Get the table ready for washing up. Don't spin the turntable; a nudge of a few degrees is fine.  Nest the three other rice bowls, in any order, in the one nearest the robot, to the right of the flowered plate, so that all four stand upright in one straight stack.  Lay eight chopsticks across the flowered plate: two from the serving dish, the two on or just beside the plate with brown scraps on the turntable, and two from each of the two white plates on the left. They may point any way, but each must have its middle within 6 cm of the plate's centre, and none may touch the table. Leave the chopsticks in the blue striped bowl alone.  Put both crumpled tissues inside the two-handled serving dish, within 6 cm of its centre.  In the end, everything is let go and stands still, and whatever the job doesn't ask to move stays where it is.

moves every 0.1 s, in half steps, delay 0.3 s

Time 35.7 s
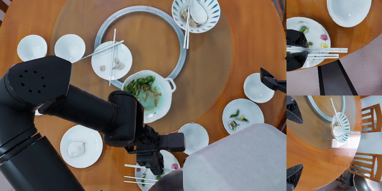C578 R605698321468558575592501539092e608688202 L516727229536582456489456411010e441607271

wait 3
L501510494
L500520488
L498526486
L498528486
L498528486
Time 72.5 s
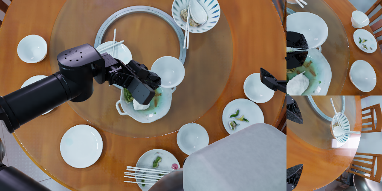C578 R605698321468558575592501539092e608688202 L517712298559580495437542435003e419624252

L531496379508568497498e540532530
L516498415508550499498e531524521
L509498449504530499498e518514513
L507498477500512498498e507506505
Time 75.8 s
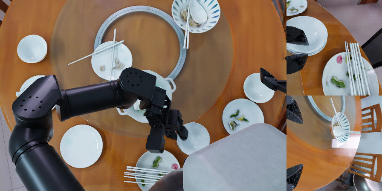C578 R605698321468558575592501539092e608688202 L534731256539583460411546507019e436643263

L496490499
L492478499
L490470503
L491470505
L495468505500498500540
L499468504500498500540
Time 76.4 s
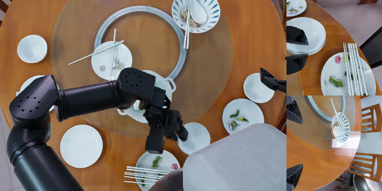C578 R605698321468558575592501539092e608688202 L533728255539583459411545507020e435642263

L499468506500500500533
L499468504500500500515
L499468504502500500506
L499474504
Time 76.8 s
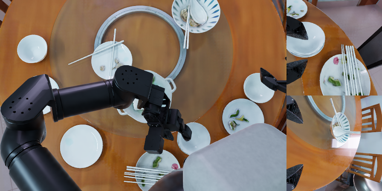C578 R605698321468558575592501539092e608688202 L532722255539582459411545506052e433639262

L499474504
L499470504
L499466504
L499468504
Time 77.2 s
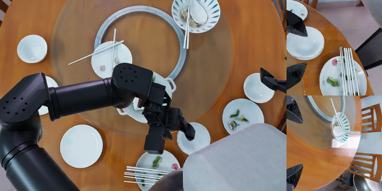C578 R605698321468558575592501539092e608688202 L532717255539583459411545506062e432636262

L499468504
L499474504
L499486506
L499496504
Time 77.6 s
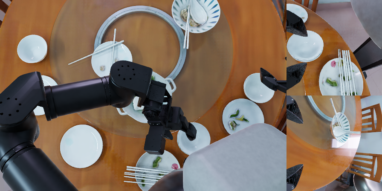C578 R605698321468558575592501539092e608688202 L532711255539583459411545506062e430634262

hold
hold
hold
hold
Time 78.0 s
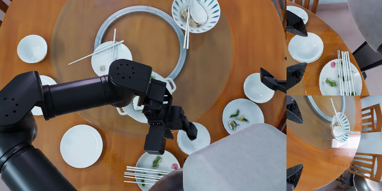C578 R605698321468558575592501539092e608688202 L532709256539583460411545506062e430632262

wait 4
L494504515500494502500e496500497
L474518555499478508500e487496490
L440540609498456518500e476492481
L396558655496434526500e468488471
L343566684494418531500e459486462
L283568692493404537500e454484453
L227562680493394539500e453482447
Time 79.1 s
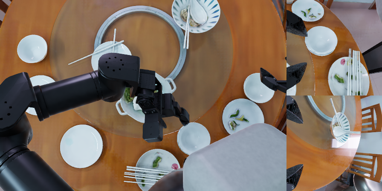C578 R605698321468558575592501539092e608688202 L524714271540585467409538486062e426631259

L321534596495436523500e470488466
L296526573495434522500e473490464
L222522566490410525500e466488451
L272518545493432523500e473490460
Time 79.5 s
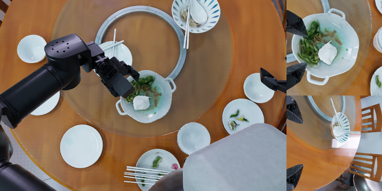C578 R605698321468558575592501539092e608688202 L483725306534593487430516431062e418628250

L287506509495436520500e477492462
L246498485493420519500e474490452
L293498479494438517500e479494461
L328494460494448513500e484494468
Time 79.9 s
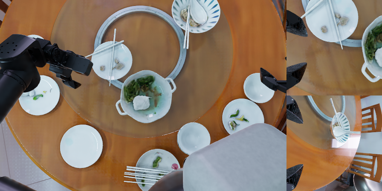C578 R605698321468558575592501539092e608688202 L439729316524597497470504405062e413626243

L328486448496444512500e485494466
L310484431496440514500e483494459
L392490453497464508500e491498477
L460496482499488504500e497500494
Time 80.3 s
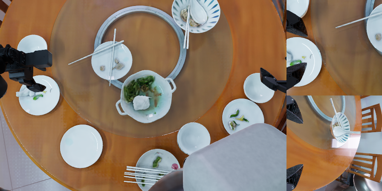C578 R605698321468558575592501539092e608688202 L399727311514599501514499401062e409625236

L494500497
hold
hold
hold
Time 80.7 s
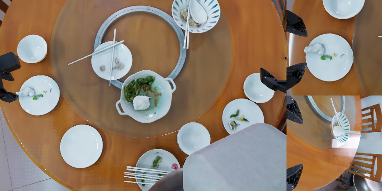C578 R605698321468558575592501539092e608688202 L379725303508600502536499407062e407624231

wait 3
L500512500
L500524500
L500532498
L500532498
L498532498
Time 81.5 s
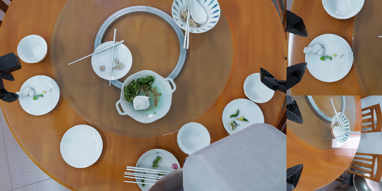C578 R605698321468558575592501539092e608688202 L379727304508600503535500406062e408625232

L498528498
L498528498
L500528498
L500532498
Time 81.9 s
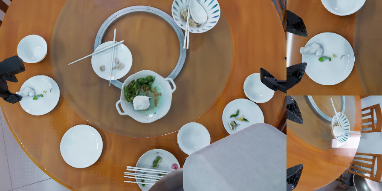C578 R605698321468558575592501539092e608688202 L379733304508600503535500406062e409627234

L500532498
L500526498
L500526498
L500528500
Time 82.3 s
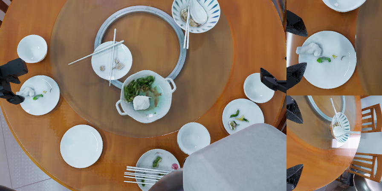C578 R605698321468558575592501539092e608688202 L379738304508600503535500406062e410630237

L500520500
L500514500
L500512502
L502508500500498500460
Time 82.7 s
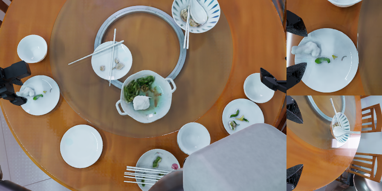C578 R605698321468558575592501539092e608688202 L379743303508600502535499406062e412633239

L502502502500498500460
L502500502500500498460
L500500502500500498473
L500500500500500500485
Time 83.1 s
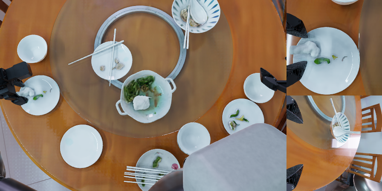C578 R605698321468558575592501539092e608688202 L379745303508600502536499407045e413635240

L502500500500500500487
L500500500500500500487
L498500500500500500487
L498488500
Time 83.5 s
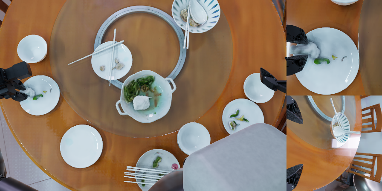C578 R605698321468558575592501539092e608688202 L379745303509600503535499406023e413635240

L500478500
L500470500
L500470500
L500470500
